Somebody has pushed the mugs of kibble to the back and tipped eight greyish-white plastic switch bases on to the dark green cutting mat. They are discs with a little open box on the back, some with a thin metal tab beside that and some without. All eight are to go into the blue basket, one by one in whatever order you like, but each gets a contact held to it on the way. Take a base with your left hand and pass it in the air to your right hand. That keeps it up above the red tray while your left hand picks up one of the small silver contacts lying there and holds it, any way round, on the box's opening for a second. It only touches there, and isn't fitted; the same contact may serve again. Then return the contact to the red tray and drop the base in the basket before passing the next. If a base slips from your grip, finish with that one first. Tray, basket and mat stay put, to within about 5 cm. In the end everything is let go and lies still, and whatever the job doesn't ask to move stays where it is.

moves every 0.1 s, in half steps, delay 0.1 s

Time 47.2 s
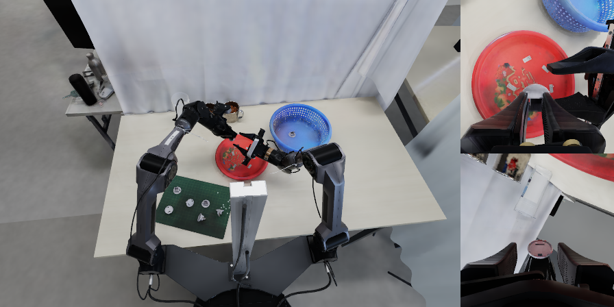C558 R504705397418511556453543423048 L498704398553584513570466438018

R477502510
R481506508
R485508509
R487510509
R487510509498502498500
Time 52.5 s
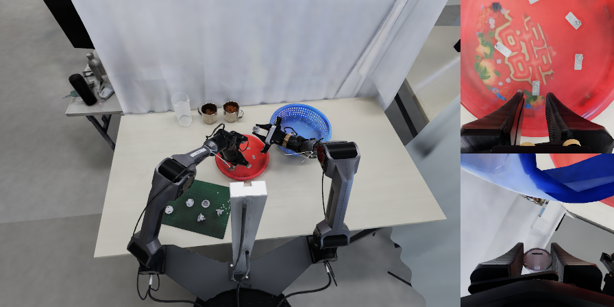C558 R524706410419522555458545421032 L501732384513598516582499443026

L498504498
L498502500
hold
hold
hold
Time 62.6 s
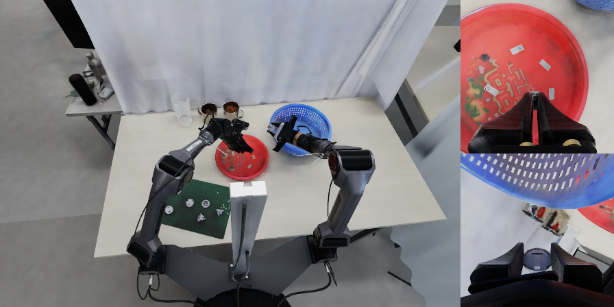C558 R542705413441541570452551429032 L510725391534593514578480441007

R568490528492526479490 L468536479506496527493
R572492528492530479490 L470544479506496525493
R578494531492532479490 L469548481506496525493
R570496526492530481490 L475540486506496519493
R578498529492532479490 L482528494507496513493
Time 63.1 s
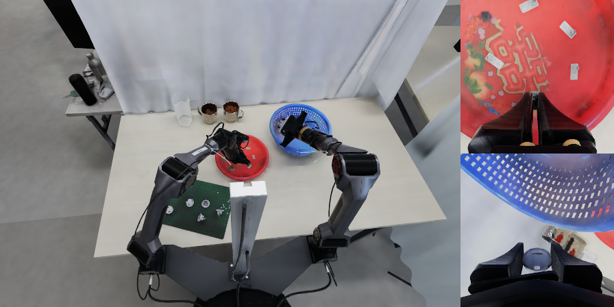C558 R555704418461552576446554435032 L503736385514598515581497442007

R586500531490536477490 L490520503505498506493
R568498526493530483490 L495510508
R574502526493532483490 L497508508
R580508529492536481490 L497506508
R566508526493530485490 L499504508
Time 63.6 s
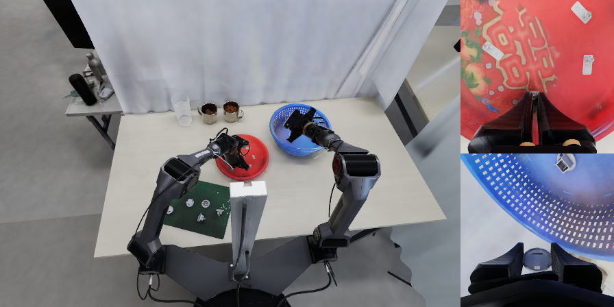C558 R568704423483559579442558444032 L502740384511598516581500442007

R566528524489530485490 L499500506
R566546522485530483490 L499498506
R562546521485528485490 L499496506
R555558517485526485490 L497496508
R545564514485522489490 L497496506
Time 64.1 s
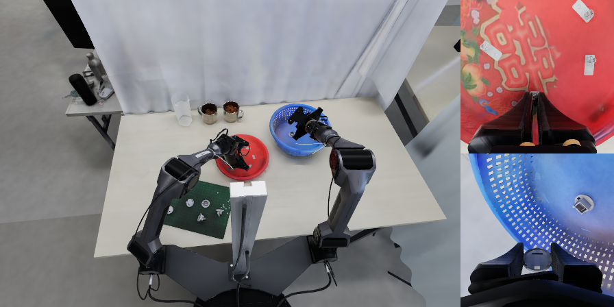C558 R579711427501565576438560449032 L502741384511598516581500442007

R539564513485520489490 L497496506
R533556511487516489490 L497496506
R525544508491512491490 L498496504502498498518
R518536506493508493490 L498496504502498498518
R514530505494506496490 L498496504500498500513
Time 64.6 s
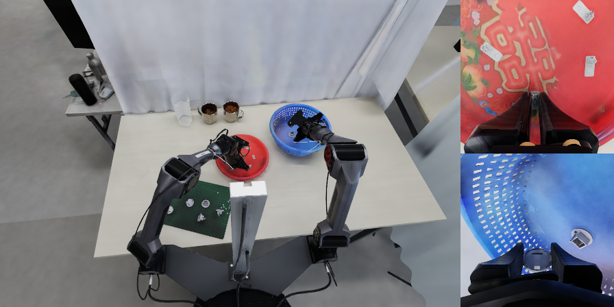C558 R585723428512572569436558450032 L502741384512598517582500442023

R512524505496504496490 L500494504
R512520505496504496490 L500494502
R510516505496506496490 L500496502
R512516505496506496490
R512516503496504496490
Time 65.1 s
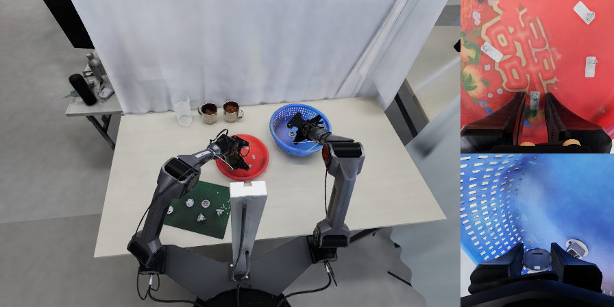C558 R585728429513574567436557449032 L502741384512598517582500442024

R510514501496504496490
R510508501498504496490
R510502503
R510500503500504496518
R510500503500502496518
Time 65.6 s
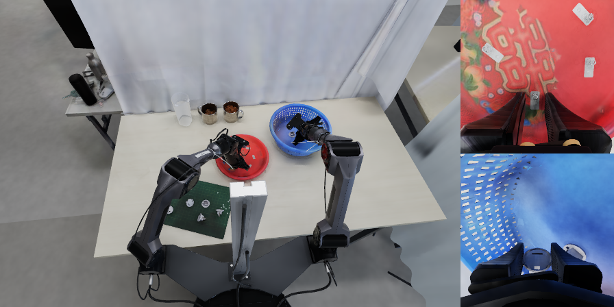C558 R585730429513574566436557448034 L502740385512598517582500442024

R508500503500502496515
R506500501
R506500501
hold
hold
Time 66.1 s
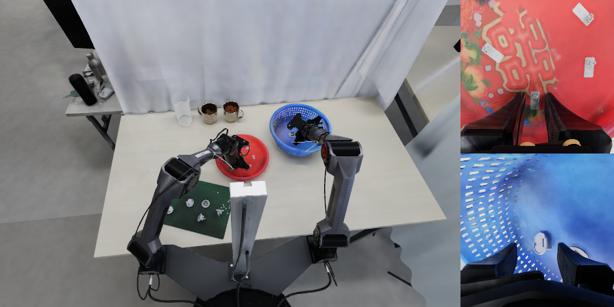C558 R586730429515574566436558449048 L502740385512598517582500442024

hold
R500470500504500500500 L500480498
R500440500510500499500 L498460498
R486418495514496501500 L488448481498496500500
R475408490518494506500 L479444466498492500500
